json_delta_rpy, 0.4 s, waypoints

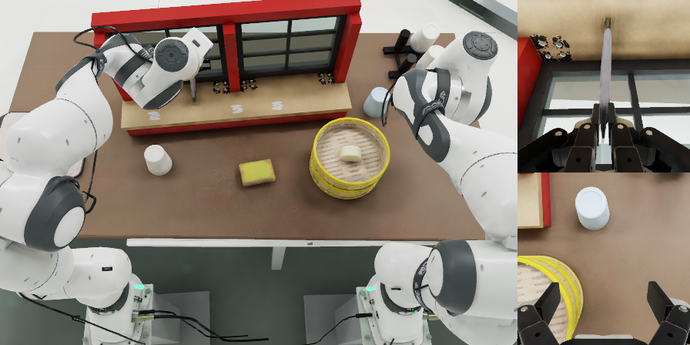R 461 -439 205, 27 2 -96, 7 -100 0, 88. L 595 188 202, 57 6 -82, -9 100 2, 11. Camera -175 -22 1135, 42 1 -91, 0 -100 -1

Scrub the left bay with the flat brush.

{"right": {"position": {"x": 0.3, "y": -0.2, "z": 0.0}}, "left": {"position": {"x": -9.6, "y": 48.4, "z": -12.8}, "rotation": {"roll": -0.7, "pitch": 1.8, "yaw": -0.1}, "grip": 0.00}}
